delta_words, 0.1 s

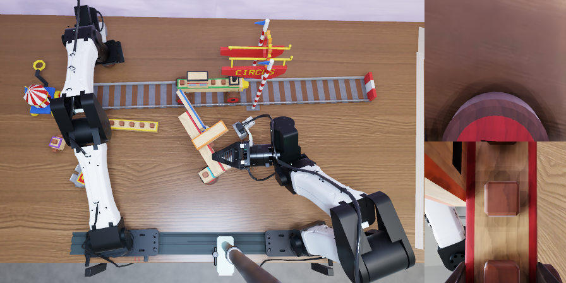R 33 764 180, -97 23 1, 22 97 13, 31. L -333 894 549, -7 94 33, 97 -1 23, 79. Camera 912, 2 96 28, 100 -2 0

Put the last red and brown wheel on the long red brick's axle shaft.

R right 0 close 31 L close 3
